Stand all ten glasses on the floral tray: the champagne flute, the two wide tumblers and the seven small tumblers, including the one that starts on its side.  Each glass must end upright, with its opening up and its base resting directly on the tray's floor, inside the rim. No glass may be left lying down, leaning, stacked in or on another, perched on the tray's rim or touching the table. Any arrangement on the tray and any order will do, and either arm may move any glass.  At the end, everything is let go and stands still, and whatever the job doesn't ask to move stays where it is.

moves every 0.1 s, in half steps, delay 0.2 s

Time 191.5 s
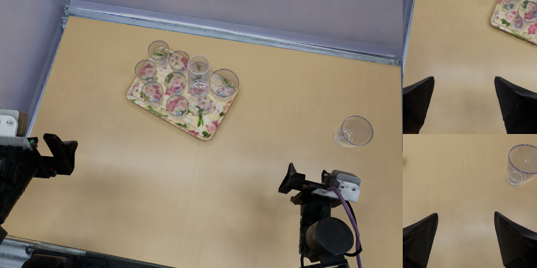C576 R561654269524527593597499476075 L416638284507551586600500492082

R550492519504494499500
R545492524504490499500
R548486530506490499500
R571482532508494501500
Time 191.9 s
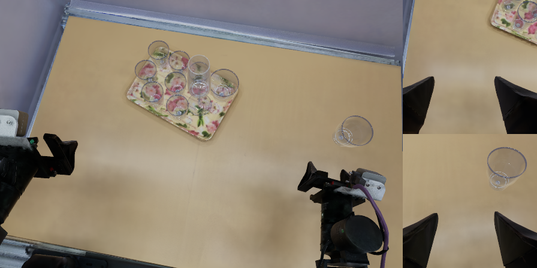C576 R572655270526528593596499473075 L416638284507551586600500492082

R553474533510494500500
R550466540512490498500
R553462543514490497500
R569466544512494498500
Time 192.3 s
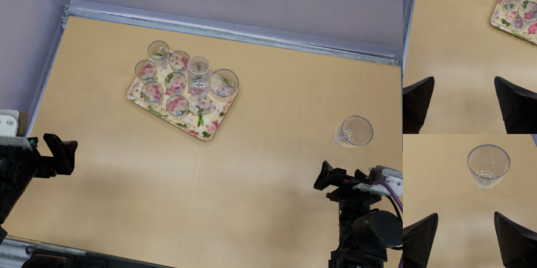C576 R583658271527530591596500472075 L416638284507551586600500492082

R558470540511494496500
R534480543511492496500
R516488546511490496500
R513494546511492496500
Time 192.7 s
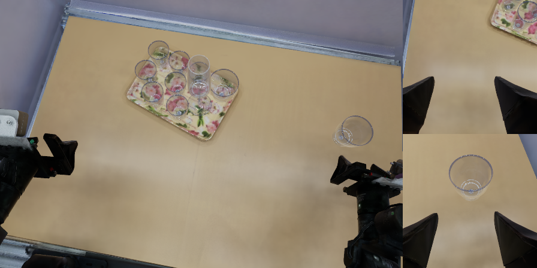C576 R594657274528529592596501471075 L416638284507551586600500492082

R514492544511494496500
R515484540511496496500
R515478538513498494500
R515476536511498494500
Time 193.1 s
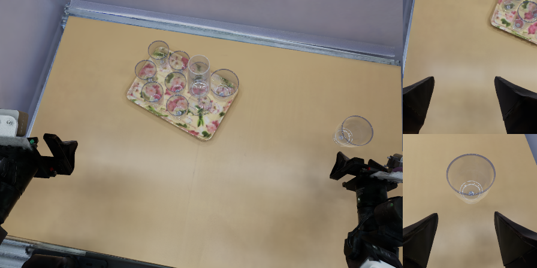C576 R595662277525530592596501473075 L416638284507551586600500492082

R514482534511498496500
R514484532509498496500
R514484530509498496500
R511480526509498496500
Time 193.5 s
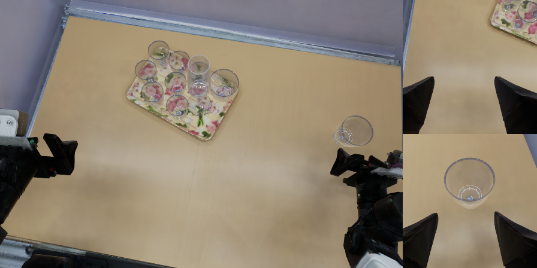C576 R596663280525528593596501474075 L416638284507551586600500492082

R508476523509498496500
R506474521509498496500
R506476521508498497500
R506476521508498497500
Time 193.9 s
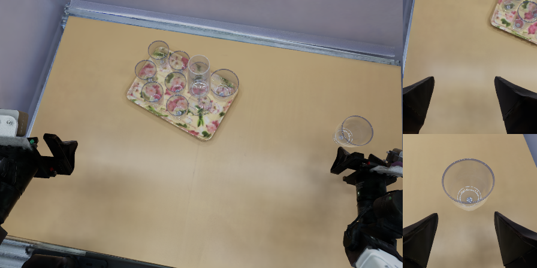C576 R597663281525528593596501473075 L416638284507551586600500492082

R506478519508498497500
R505482517506498497500
R502490510
R501498504
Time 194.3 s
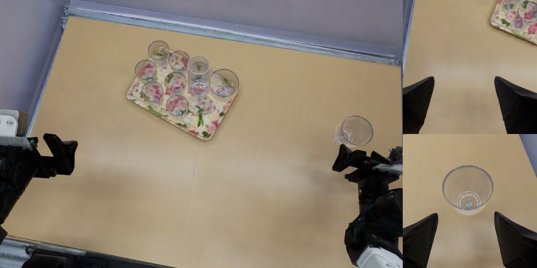C576 R598661282525525593596500474075 L416638284507551586600500492082

hold
hold
hold
R503520506500500502508
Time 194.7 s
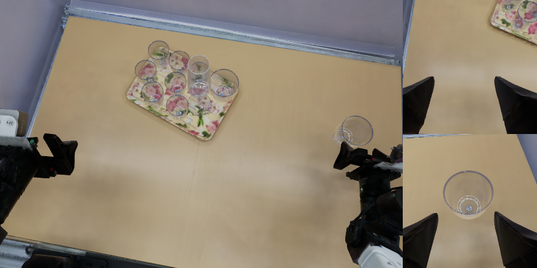C576 R598660283525524594597500474075 L416638284507551586600500492082

R506538513500500502508
R508564523500500502507
R509572529
R509546527
R510522535509502496500
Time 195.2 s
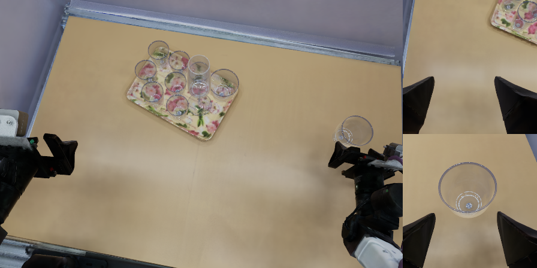C576 R598669285524527593597501475083 L416638284507551586600500492082

R510502541511502496500
R510502543511502496500
R506512533506500497500
R500512520
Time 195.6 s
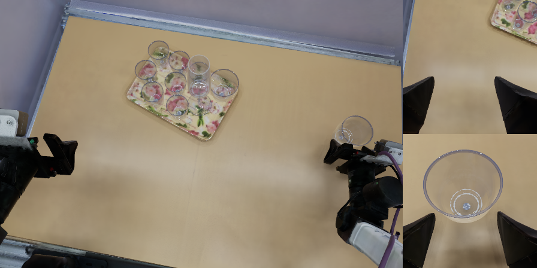C576 R601676289524527593597501475083 L416638284507551586600500492082

R498506521
R498502521
R496502523
R496506521
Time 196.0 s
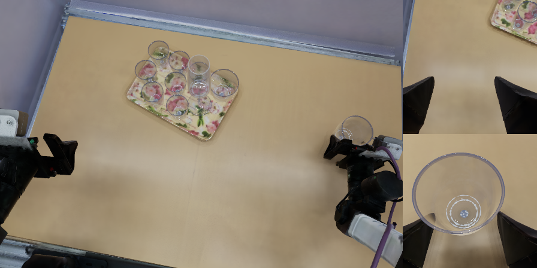C576 R602678293524525594597501475083 L416638284507551586600500492082

R495508519
R497508519
R497508515
R496506509
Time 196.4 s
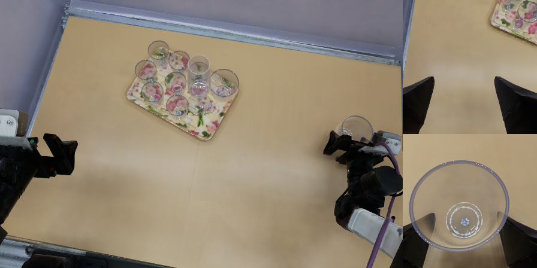C576 R602679296524525594597500476083 L416638284507551586600500492082

R494504503
R494500503
R494500503
R496500501
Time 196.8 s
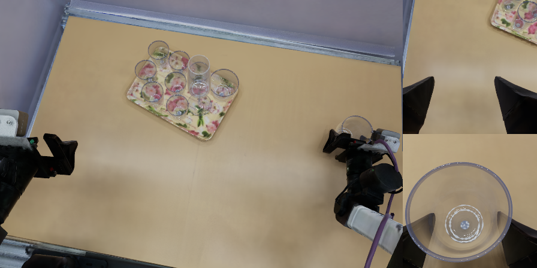C576 R603680297523525594597500476083 L416638284507551586600500492082

hold
hold
hold
hold
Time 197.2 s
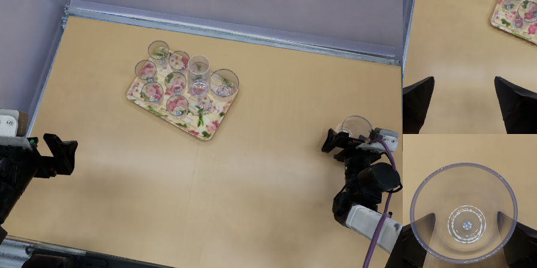C576 R602680297524525594597500475083 L416638284507551586600500492082

hold
hold
R498500500500500502468
R498500500500500502468
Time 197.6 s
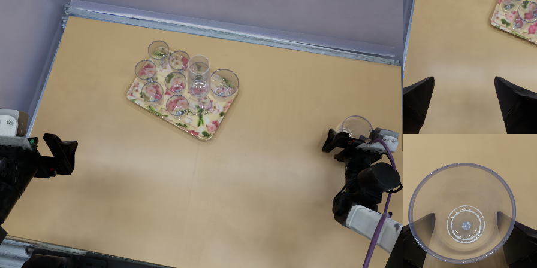C576 R602680297525525594597500475083 L416638284507551586600500492082

R500500500500500502476
R500500500500500502481
R500500500500500502481
R498500500500500502481
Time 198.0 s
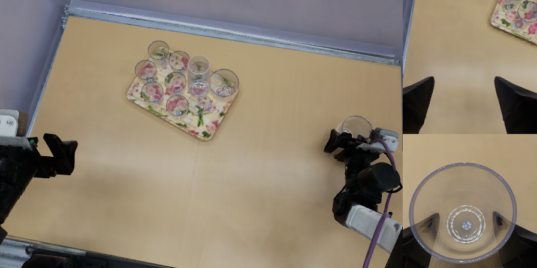C576 R602680297525525594597500475071 L416638284507551586600500492082

R498472498
R500444498
R497402492500498500490
R494362491502494500490
R466370492504486499490
R438404493502480500490
R415450491496476501490
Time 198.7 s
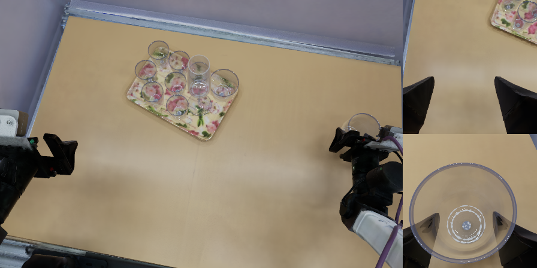C576 R601668296524524594597500475071 L416638284507551586600500492082

R423492492491478504490
R417502489490478502490
R416500483494478501490
R403494483496476501490
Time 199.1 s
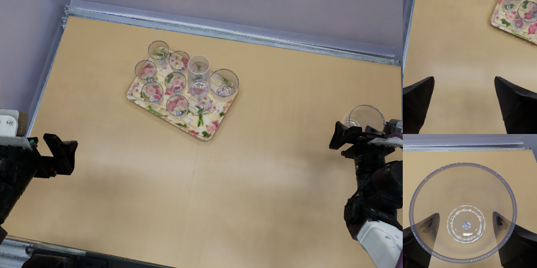C576 R592657297517522596599500483071 L416638284507551586600500492082

R420486486498480500490
R421482490500480498490
R421486488500480498490
R406492485498478498490
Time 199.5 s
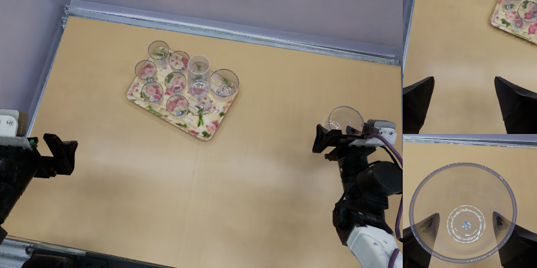C576 R580657296507524597600501493071 L416638284507551586600500492082

R422496486498482498490
R424494485498482498490
R428494487500484498490
R416494485500482498490
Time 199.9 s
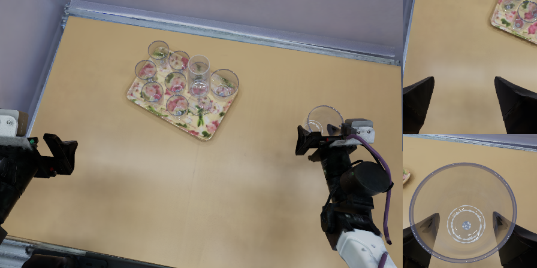C576 R567656296496524597600501504071 L416638284507551586600500492082

R428494487500484498490
R430492486500484498490
R433492488500486498490
R419492488500484498490
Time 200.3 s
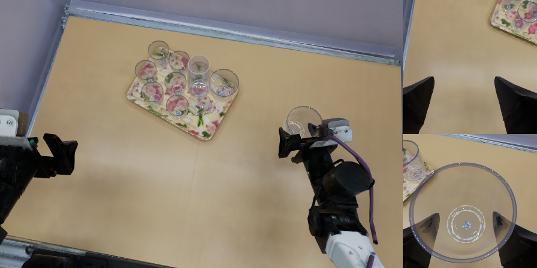C576 R554655295486524596599501514071 L416638284507551586600500492082

R431492488500486498490
R431488490502486500490
R434486494502488500490
R422484496502484500490
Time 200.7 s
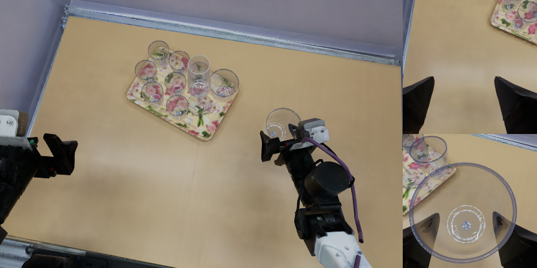C576 R542656294477525594597501523071 L416638284507551586600500492082

R433484498502486500490
R431482502502486500490
R430484507502486500490
R416490507502484500490
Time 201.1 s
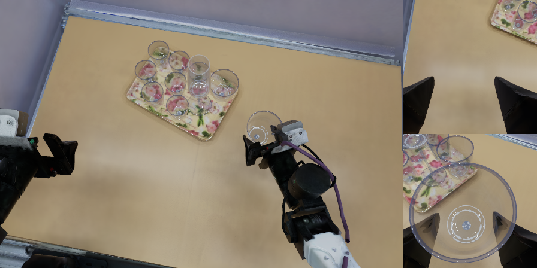C576 R531655292469525592595501532071 L416638284507551586600500492082

R430496505500486500490
R432498504500486498490
R432494508500488500490
R423490512502486500490
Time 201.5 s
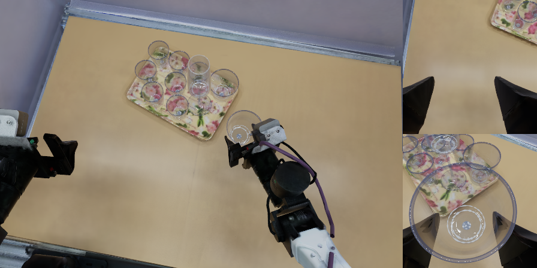C576 R519655292461524589592501540071 L416638284507551586600500492082

R428492509502486500490
R450508513500490500490
R469516520
R476518525
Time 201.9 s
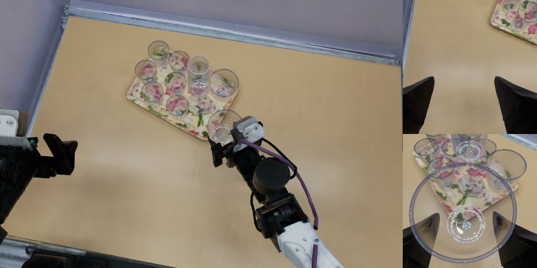C576 R508655293454524585588501547071 L416638284507551586600500492082

R476510525504498501490
R478496524509498502490
R480484524511498502490
R482482524511498504490
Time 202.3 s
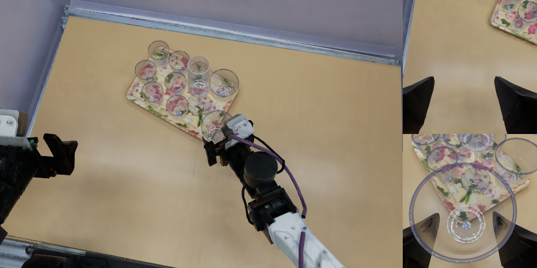C576 R505661294453529584588502548071 L416638284507551586600500492082

R480482522511498502490
R482486522511498502490
R481486520509498502490
R487484517509498502490
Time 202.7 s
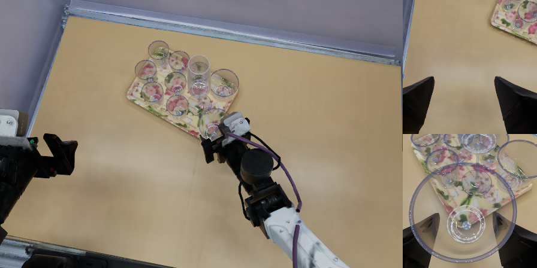C576 R504662296453528584587502549071 L416638284507551586600500492082

R490480514509498502490
R492476512511498502490
R492476512509498502490
R492476512509498502490
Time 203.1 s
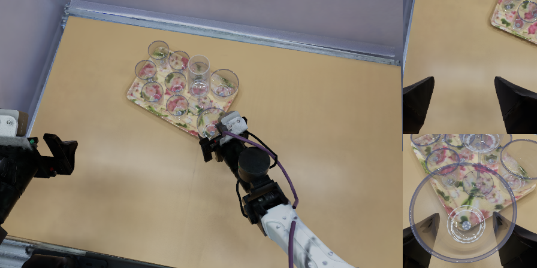C576 R502664297452528583587502549071 L416638284507551586600500492082

R492478512509498502490
R492480510509498502490
R493488505
R496496501
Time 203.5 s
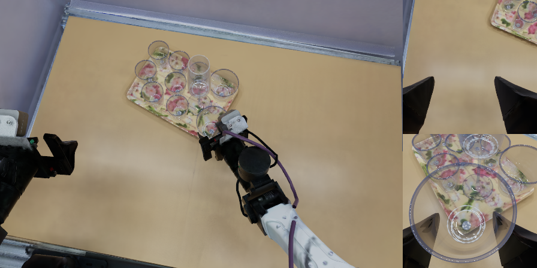C576 R502662298452526584587501549071 L416638284507551586600500492082

hold
hold
hold
hold
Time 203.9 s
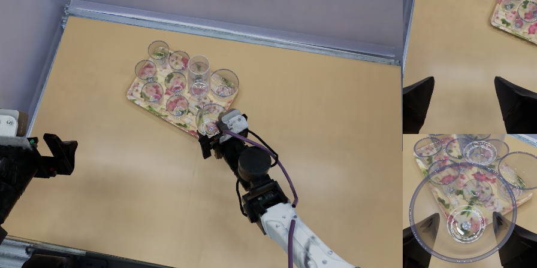C576 R502661299452524584587501549071 L416638284507551586600500492082

R491526516
R481546530
R480552534
R483554528
R488536523
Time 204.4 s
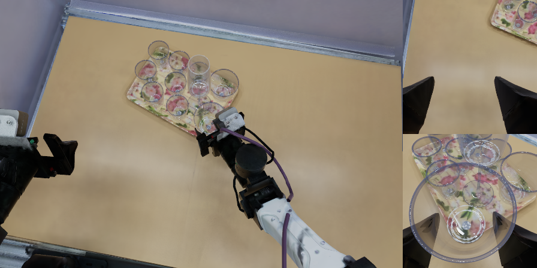C576 R500665301452524584587501550071 L416638284507551586600500492082

R488518525506500501490
R490514522506502501490
R495508515
R498508511
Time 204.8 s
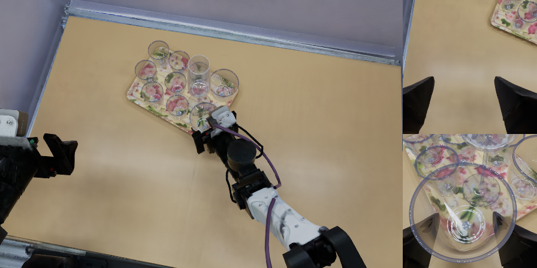C576 R497673304451526583586501550071 L416638284507551586600500492082

R499508508
R502512510
R501514508
R503516508
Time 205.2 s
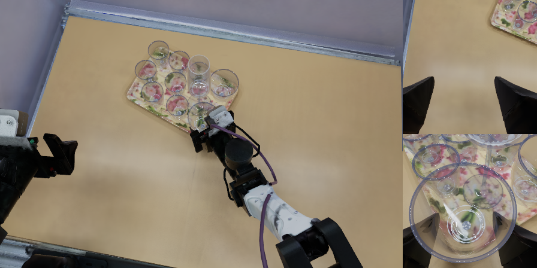C576 R496676305451525583586501551071 L416638284507551586600500492082

R503512508
R503506508
R503500508
R505498505
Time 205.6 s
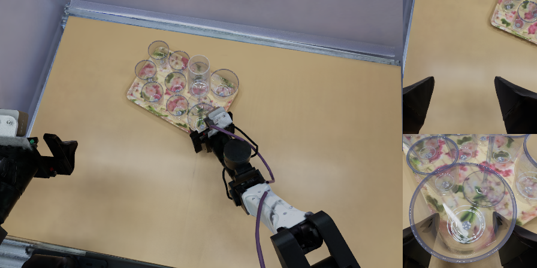C576 R496679306451525583586501551071 L416638284507551586600500492082

R505498503
R505498503
R505500503
R505498503
R505498503
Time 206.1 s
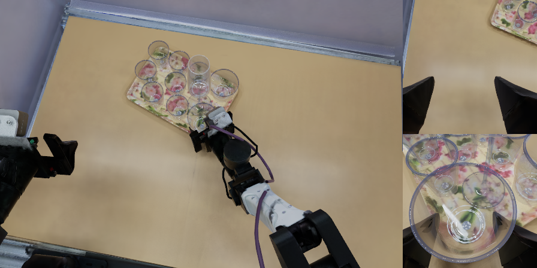C576 R496679306451524584586501550071 L416638284507551586600500492082

hold
hold
hold
hold
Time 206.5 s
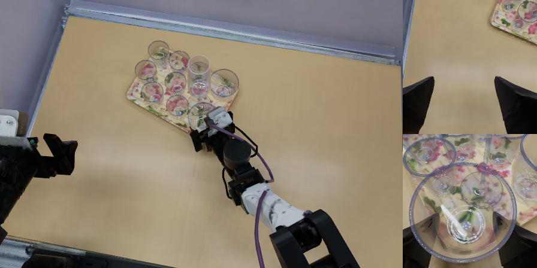C576 R496679306452524584587500550071 L416638284507551586600500492082

R500500500500498500514
R500500500500498500514
R500500500500500500513
R502504498
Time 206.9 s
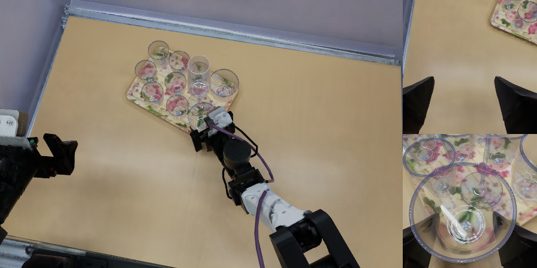C576 R496678307452524584587500549077 L416638284507551586600500492082

R501508496
R501510496
R501510496
R512504477
R523500459
R534472441
R538432432
